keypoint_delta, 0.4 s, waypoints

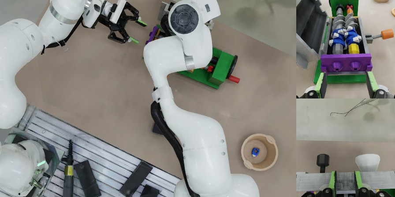R 143 1133 414, 18 90 39, 92 -1 -40, 28. L -25 1228 373, 83 43 -37, -40 -1 -92, 64. Camera 1325, 0 99 11, 100 0 0

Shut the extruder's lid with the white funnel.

R478487450523504483471504505 L500500500498500496502500504
